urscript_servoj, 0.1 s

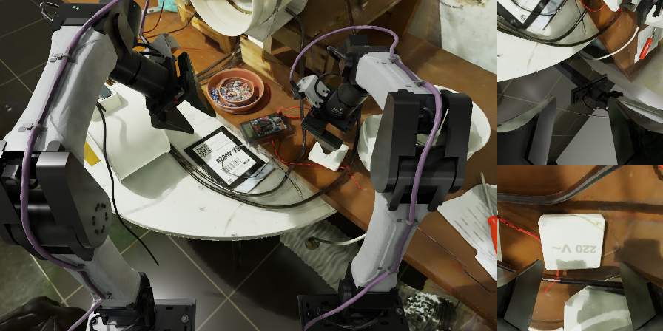R joints -3 109 88 -57 -13 -60, 390 -220 66, 20 21 -96, 84 -53 6, 87. L joints -3 96 100 -77 37 -17, 306 84 231, 20 -62 -76, 7 -77 64, 56. Camera -118 5 697, 56 -2 -83, -3 -100 0
servoj([-0.0458, 1.9108, 1.5378, -0.9961, -0.2235, -1.0400]) # right
rq_move(1) # right
servoj([-0.0457, 1.6725, 1.7402, -1.3463, 0.6522, -0.2885]) # left
rq_move(90) # left

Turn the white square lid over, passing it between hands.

servoj([-0.0487, 1.9327, 1.5313, -1.0226, -0.2184, -1.0465]) # right
rq_move(0) # right
